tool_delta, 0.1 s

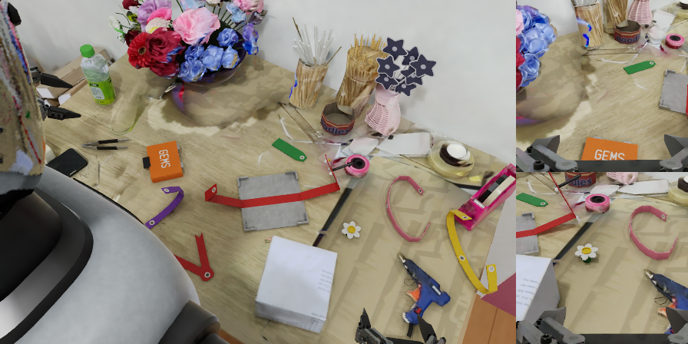R 231 702 209, 10 59 80, 99 0 -13, 90. L -373 570 598, 73 60 33, 43 -3 -90, 96. Camera 848, 0 81 59, 100 0 0

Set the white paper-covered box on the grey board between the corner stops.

R495496500503499497499 L500512511496499504499
